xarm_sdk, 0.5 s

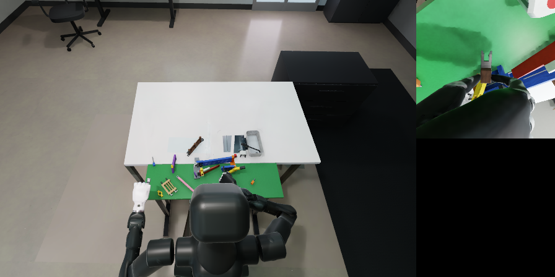R 400 -100 63, 59 -13 -79, 45 87 19, 15, tips 2 94 165, 2 130 184, -10 96 122, -27 101 119, -48 106 117. L 359 342 170, 77 3 -63, 62 -21 75, 28, tips -4 101 164, -3 149 172, 7 110 114, 24 113 115, 42 111 114. Camera -88 40 1249, 56 -3 -83, -4 -100 1
right.set_servo_cartesian([400.0, -99.7, 63.2, 166.6, 35.3, 145.0])
right.set_gripper_position(140)
right.move_thumb(2.5, 94.0, 165.3)
right.move_index(1.5, 130.5, 183.9)
right.move_middle(-10.4, 95.9, 121.6)
right.move_ring(-27.3, 101.2, 119.3)
right.move_little(-47.8, 105.9, 117.5)
left.set_servo_cartesian([359.2, 341.8, 170.0, 130.1, -10.4, 83.4])
left.set_gripper_position(253)
left.move_thumb(-4.5, 100.8, 164.1)
left.move_index(-3.1, 148.6, 172.1)
left.move_middle(6.6, 109.7, 114.2)
left.move_ring(24.3, 112.5, 115.4)
left.move_little(42.3, 110.6, 113.6)

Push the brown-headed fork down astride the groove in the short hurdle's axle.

right.set_servo_cartesian([418.2, -112.7, 83.1, 160.5, 61.4, 152.1])
right.set_gripper_position(0)
right.move_thumb(2.5, 93.9, 165.4)
left.set_gripper_position(305)
left.move_index(-3.1, 147.8, 172.0)
